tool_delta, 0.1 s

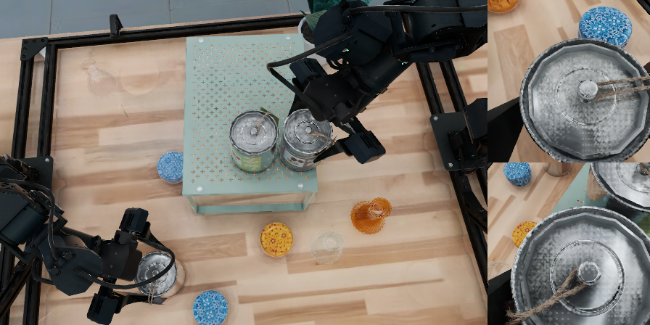R 91 562 250, -53 79 -32, -52 -1 85, 75. L -169 707 54, 69 70 -19, -25 -1 -97, 79. Camera 775, -1 94 35, 100 2 0

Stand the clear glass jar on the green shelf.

R498500502500499501458 L500500511500500501501
